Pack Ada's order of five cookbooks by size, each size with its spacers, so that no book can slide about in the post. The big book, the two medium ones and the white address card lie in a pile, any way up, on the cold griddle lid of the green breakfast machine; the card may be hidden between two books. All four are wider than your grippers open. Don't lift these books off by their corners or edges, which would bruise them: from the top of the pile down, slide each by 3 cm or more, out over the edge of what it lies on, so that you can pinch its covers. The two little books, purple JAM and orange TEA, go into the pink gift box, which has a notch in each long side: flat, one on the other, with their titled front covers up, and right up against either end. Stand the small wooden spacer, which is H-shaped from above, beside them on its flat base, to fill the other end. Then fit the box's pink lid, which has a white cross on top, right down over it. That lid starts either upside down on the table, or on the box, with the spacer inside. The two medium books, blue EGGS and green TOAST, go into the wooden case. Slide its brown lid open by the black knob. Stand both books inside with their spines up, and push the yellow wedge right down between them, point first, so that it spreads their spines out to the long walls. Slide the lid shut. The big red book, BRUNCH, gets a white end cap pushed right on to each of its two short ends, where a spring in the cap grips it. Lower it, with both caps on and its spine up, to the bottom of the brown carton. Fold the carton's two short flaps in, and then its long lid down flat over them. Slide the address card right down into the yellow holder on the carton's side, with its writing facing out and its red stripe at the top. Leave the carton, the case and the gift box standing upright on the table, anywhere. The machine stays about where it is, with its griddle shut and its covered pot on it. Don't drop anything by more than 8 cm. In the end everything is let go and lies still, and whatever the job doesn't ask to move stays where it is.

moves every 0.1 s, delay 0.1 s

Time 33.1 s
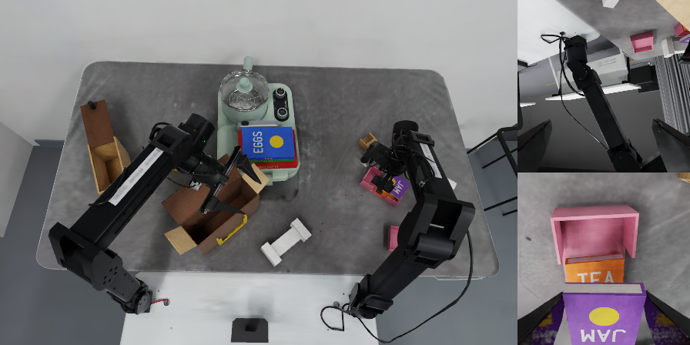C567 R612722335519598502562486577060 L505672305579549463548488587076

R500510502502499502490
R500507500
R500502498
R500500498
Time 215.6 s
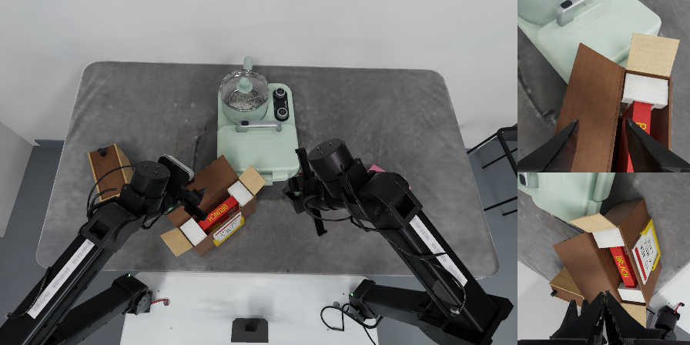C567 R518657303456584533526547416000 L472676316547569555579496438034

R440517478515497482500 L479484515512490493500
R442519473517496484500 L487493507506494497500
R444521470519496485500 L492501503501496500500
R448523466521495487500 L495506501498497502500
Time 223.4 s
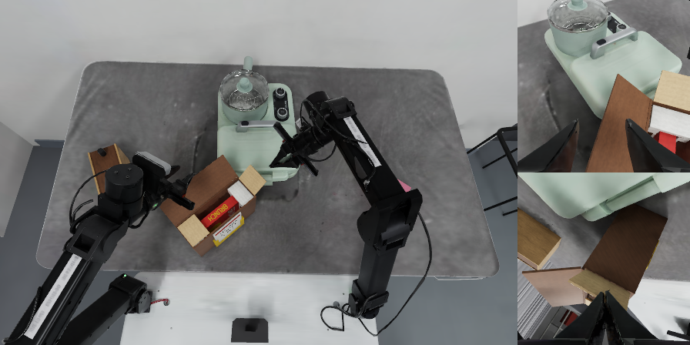C567 R517689332429568480563547438000 L465671321546557568584495446034

hold
hold
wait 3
R492508497
R485515495
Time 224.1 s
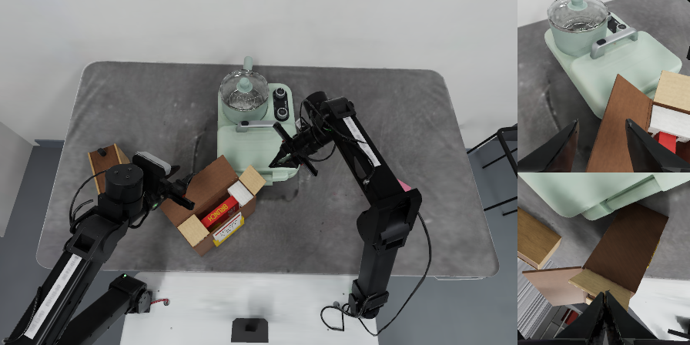C567 R516690332429568479563547438000 L465671321546557568584495446034

R481512492501501501500
R481506491
R482493490
R483484489
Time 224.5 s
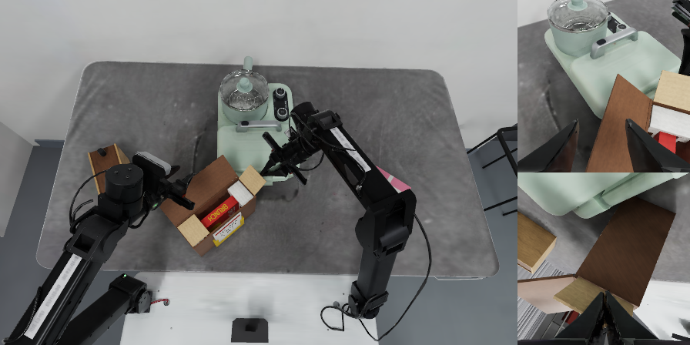C567 R509695328429567478563546437000 L465671321546557568584495446034

R482485485
R480490483
R479499482
R480505483
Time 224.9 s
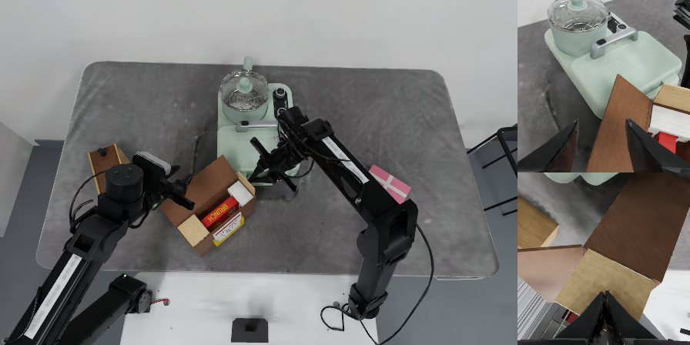C567 R501691321429567478563547438000 L465671321546557568584495446034

R483512488
R486517492
R492516498
R496512502
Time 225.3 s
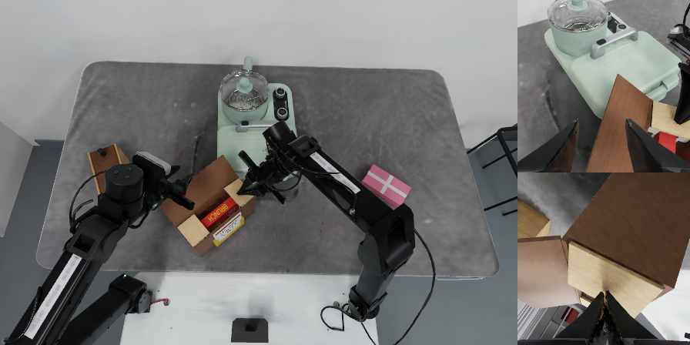C567 R495697315429567478563546437000 L465671321546557568584495446034

R499505504
R501503504
R502497503
R502490503
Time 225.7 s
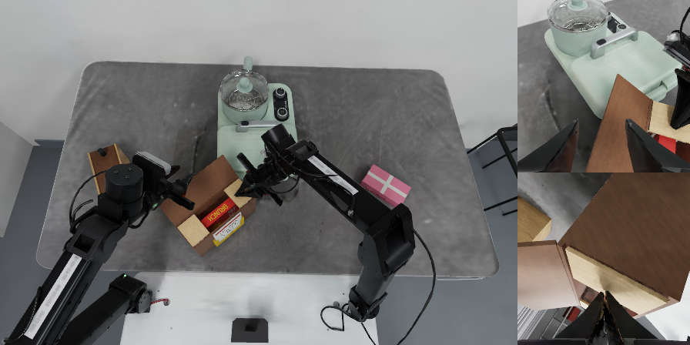C567 R494697315428566478562547437000 L465671321546557568584495446034

R502484503
R501479502
R502486502
R502493502
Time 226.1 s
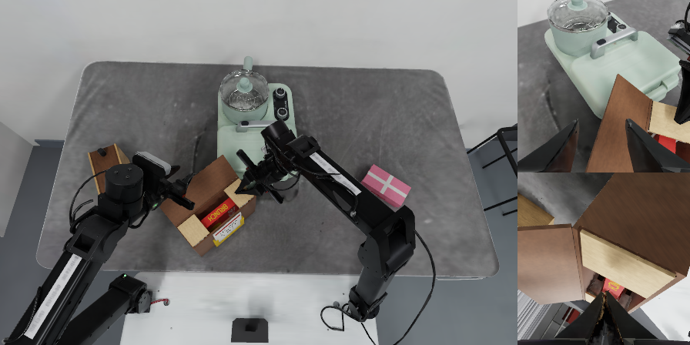C567 R494693315429567479562547437000 L465671321546557568584495446034

R501498502
R501498503
R501497503
R500497502
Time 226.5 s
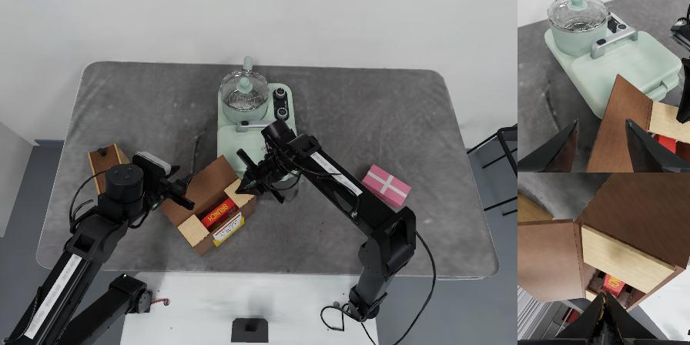C567 R494692315429567479562546437000 L465671321546557568584495446034

R500498502
hold
hold
hold
L498502496497505502467
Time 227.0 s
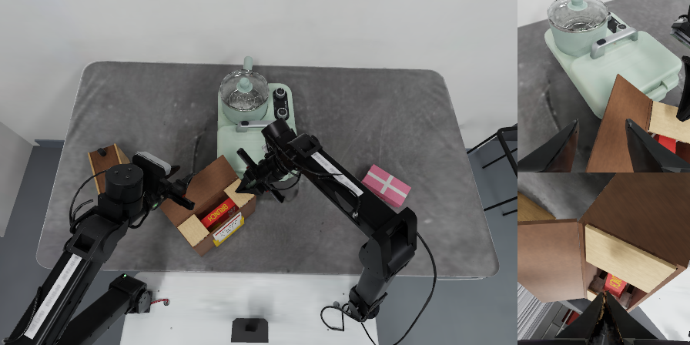C567 R494692316429568480562547437000 L465671321546557568584495446034

L496504493493511504467
L490510493486519505481
L485516493481525505500
L481520495478529497500
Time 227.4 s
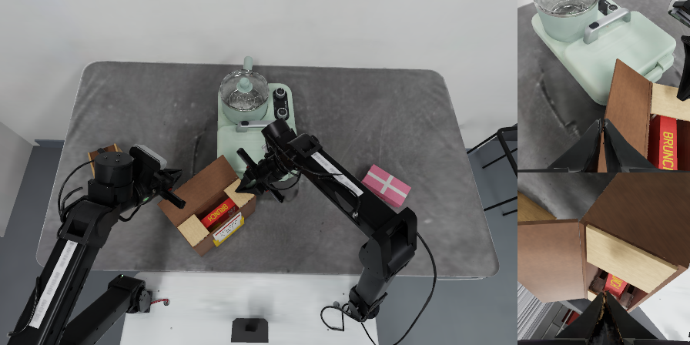C567 R494692316429568480562547437000 L461673321550567554577493437000

L480518496477531490500
L486517502481527481500
L494516505484523476500
L510516504490516480500
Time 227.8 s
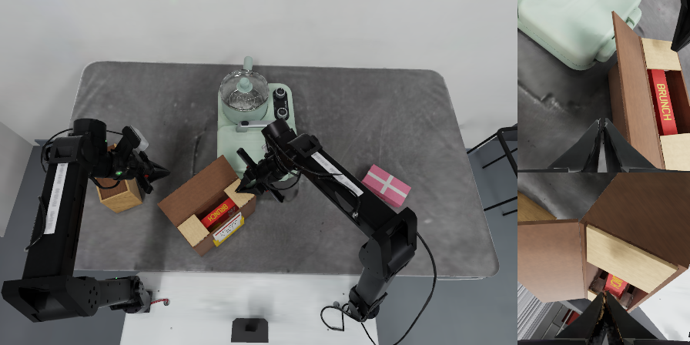C567 R494692316429568480562547437000 L452682325570571514551465422000

L521517502495510486500
L519507499498505492500
L509501500499502495500
L504497499499500497500
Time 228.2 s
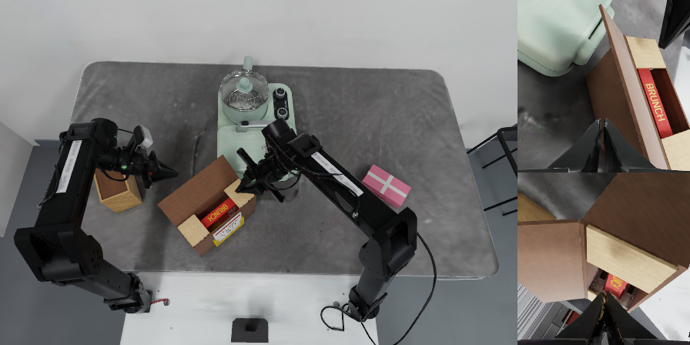C567 R494692316429568480562547437000 L456688326579562500537453420000

L504497498499500497500
L503497498499500497500
L503497498498500497500
L503497498
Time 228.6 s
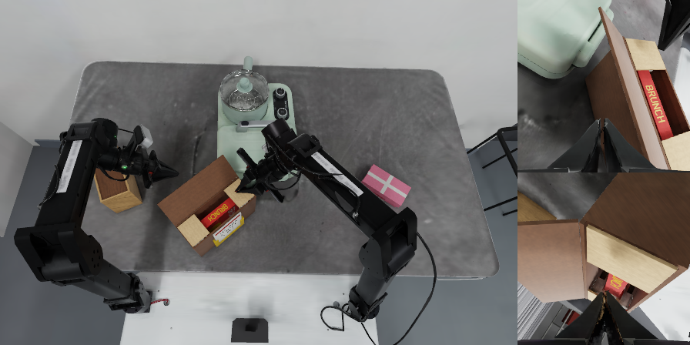C567 R494692316429568480562547437000 L456688326580561500536453419000

L502499499
hold
hold
hold
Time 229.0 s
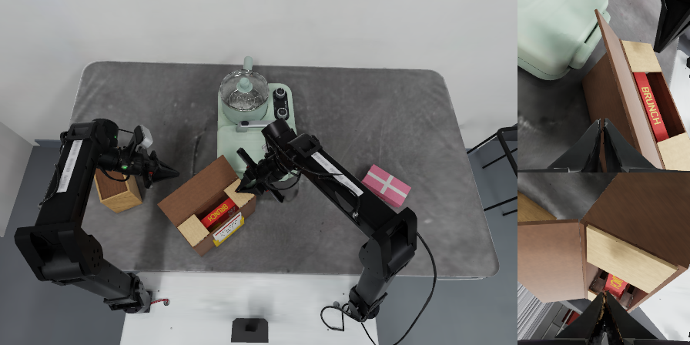C567 R494692316429568480562547437000 L457688326580559499535451420000

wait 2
L509506500
L518512500
L521511497
L518507495
L515494491
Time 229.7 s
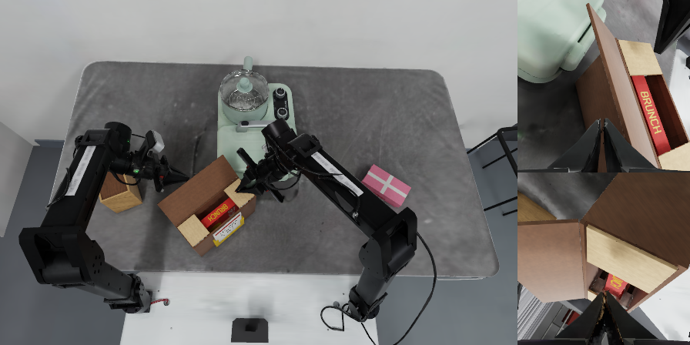C567 R494692316429568480562547437000 L463692324580559498534450420000

L513483490
L515481485
L518484481
L520490479
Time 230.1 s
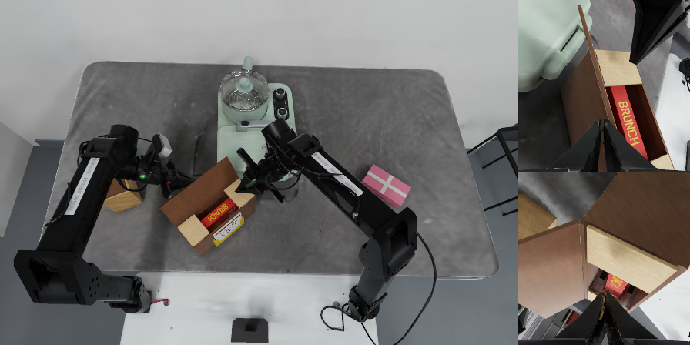C567 R494692316429568480562547437000 L469686318581559499535451420000

L520495479
L520503480
L519508481
L517515484501498501500
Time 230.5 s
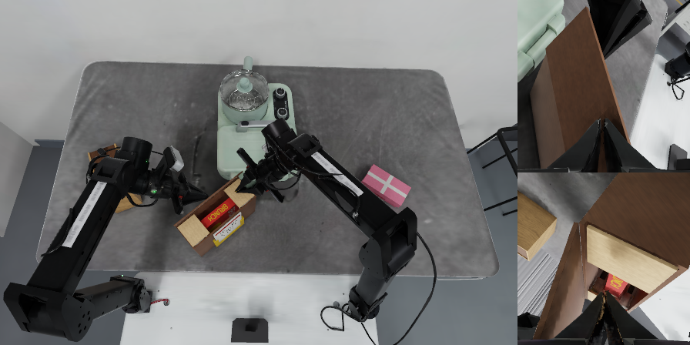C567 R494692316429568480562547437000 L477684308581558498534450420000

L516519486
R498497499 L513526488
R496496498499498503500 L510531492
R496496498499498503500 L505528497
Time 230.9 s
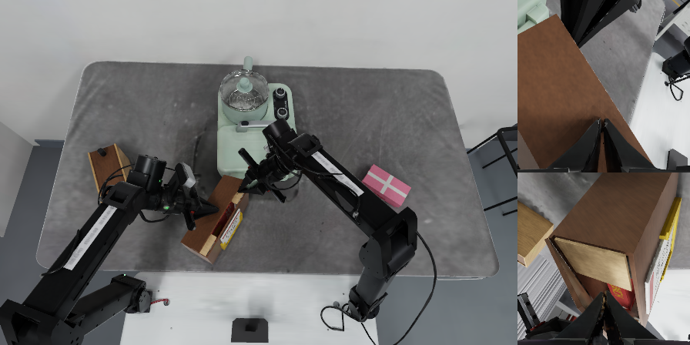C567 R496693316431570481563545436000 L483689302582557498533450420000

R496496499500499503500 L502521499
R502503500 L500509505503498501500
R504505500499501497500 L499504506503499501500
R504505499499501497500 L498497505502498502500
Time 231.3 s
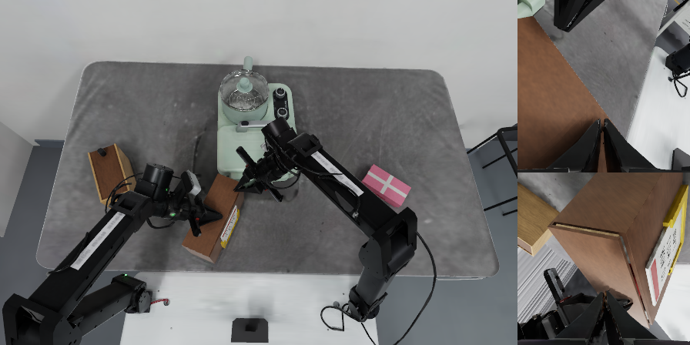C567 R493690316427566480561549438000 L485697300582557497533449420000

R503504500 L497489504502498503500
R502503500 L498483504502499502500
R501502500 L498481503
L498489502
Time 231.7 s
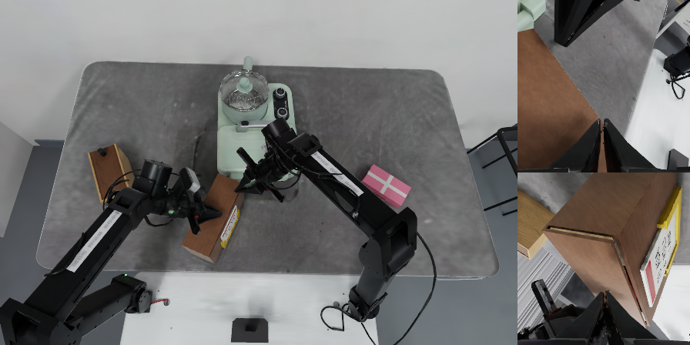C567 R494691316429567480562547437000 L485692300581558498534449421000

L499496502
L499500503
L499500504
L499500504
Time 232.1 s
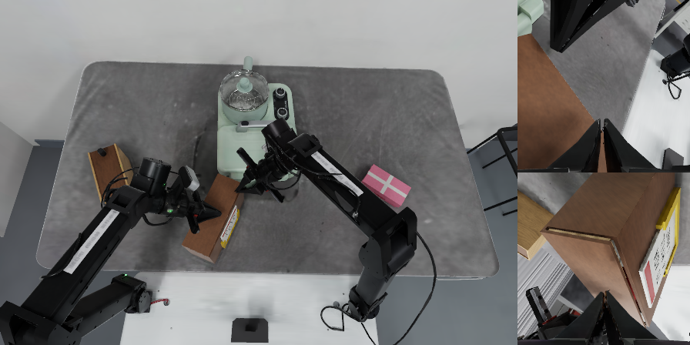C567 R494692316429567480562547437000 L484690300581558497534449421000

L499500504
L499499504
L499500503
L499500502
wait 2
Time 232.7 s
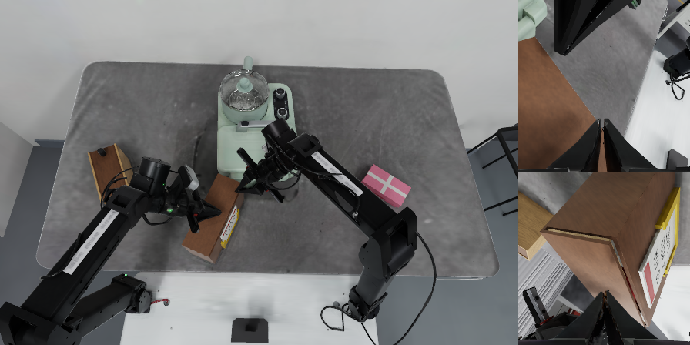C567 R494692316429567480562547437000 L484690301581559499534451420000

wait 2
R503491501500500500540 L497492500500500500540
R506483502500500500540 L494484500500499500540
R510472503500500500540 L490475498500500500540
R512467503500499500540 L487470496499501500540
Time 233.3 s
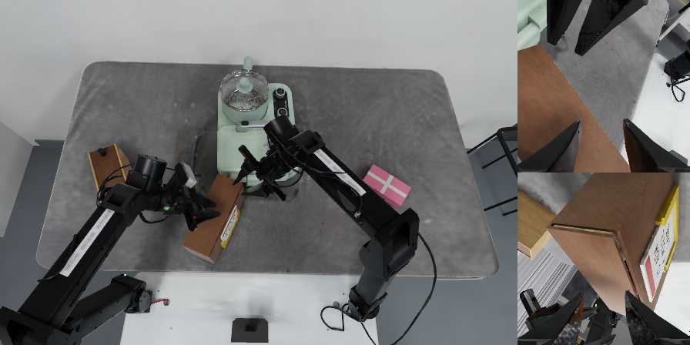C567 R496688317429568480562546436038 L483686302581559501535452420037

R511470501500499501540 L489472494498501500540
R509476499499499501526 L491477493497501499528
R505487498499499500510 L496488494497501499512
R501494498 L499496495497501499500
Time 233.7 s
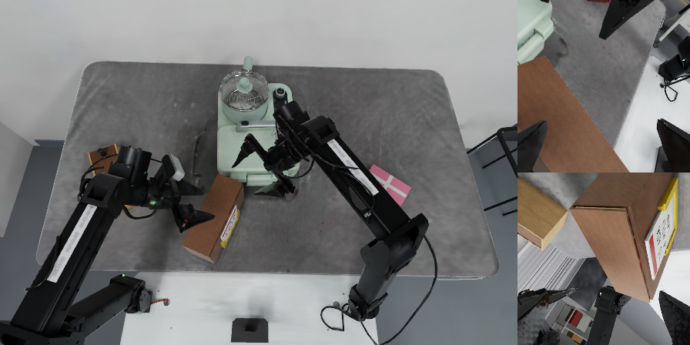C567 R500677318429568481561547437085 L478677302580560501536453419084

R500499498 L501499497
L501498498
L501498498
L502498497
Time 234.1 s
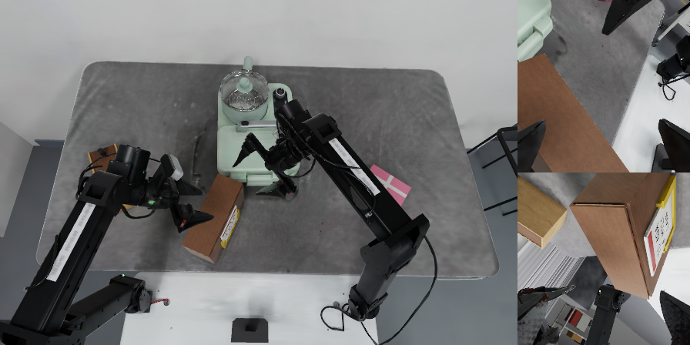C567 R500677318429568481562546436085 L478676301580560500536452420086

L501499498
hold
hold
hold
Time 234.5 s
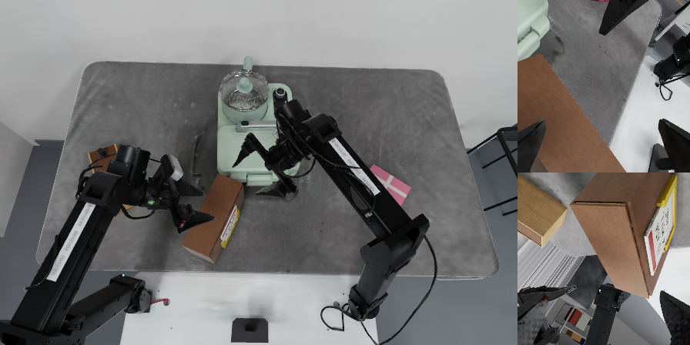C567 R500677317429568480562547437085 L478676301581559499535451420086

hold
hold
hold
hold
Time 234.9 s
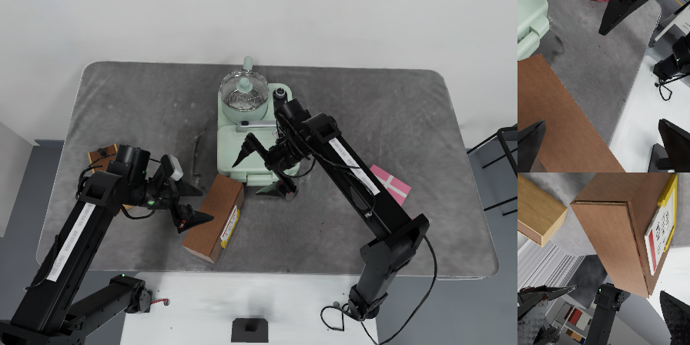C567 R500677317429567480562547437085 L478676301581559499535451420086

hold
hold
hold
hold
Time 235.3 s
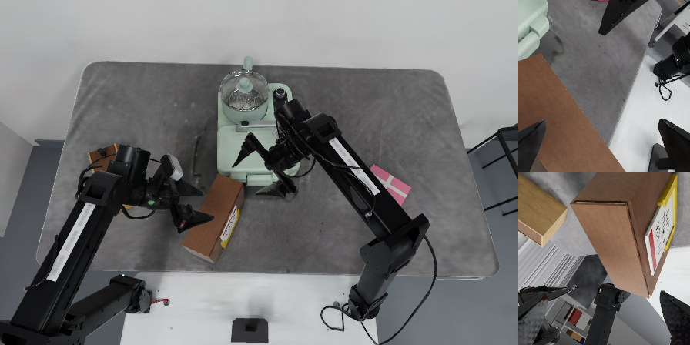C567 R500677317429567480562547437085 L478676301581559499535451420086

hold
hold
hold
hold
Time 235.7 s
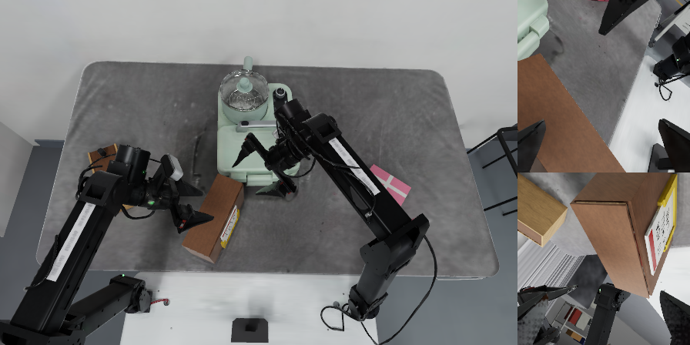C567 R500677317429567480562547437085 L478676301581559499535451420086

done
